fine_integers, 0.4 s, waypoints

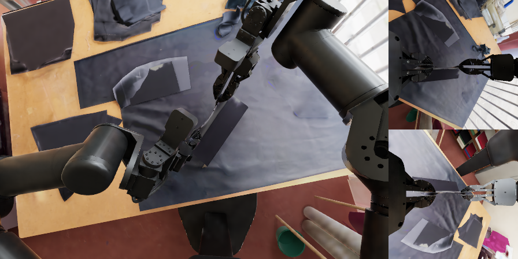R 472 -10 229, -50 35 -79, 59 81 -1, 9. L 356 70 236, 41 -28 -87, -56 -83 0, 9. Camera 303 3 815, 11 11 -99, 2 -99 -11
47157,-1005,22884,-7767,-23799,-2528,887,35619,7042,23595,27720,-8454,7296,907

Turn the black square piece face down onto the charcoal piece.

46339,-2296,25980,-8205,-23674,-2812,3596,35488,7022,23571,27716,-8485,7243,0
